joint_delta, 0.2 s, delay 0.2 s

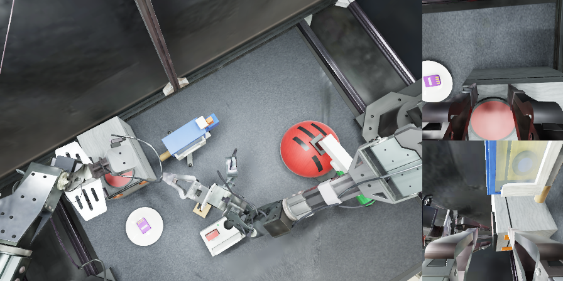R joints -1 45 -6 72 -65 46, 203 128 121, 87 49 -6, -7 -1 -100, 39. L joints 49 0 19 8 73 48, 274 275 134, 2 13 -99, 100 -7 2, 36. Camera 131 52 753, 15 -8 -99, -51 -86 0

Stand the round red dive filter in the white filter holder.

R488512488479505494501 L503509504489490490501
